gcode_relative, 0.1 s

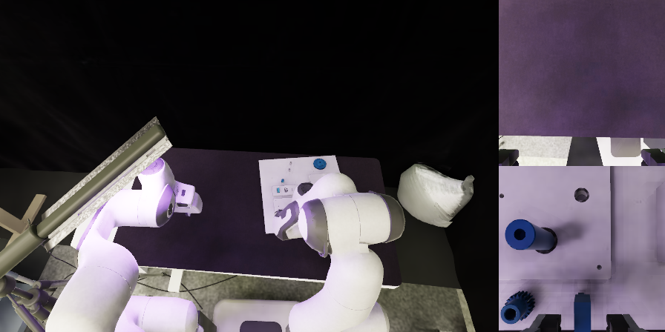R 405 -206 46, 1 1 -100, 7 -100 -1, 30. L 328 243 305, 0 1 -100, -5 -100 -1, 78. Camera -102 -42 1215, 56 3 -83, 2 -100 -3

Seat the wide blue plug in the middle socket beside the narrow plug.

T1 G91 G1 X-0.4 Y0.1 Z-1.2 A0.0 B0.0 C0.0 S29.9
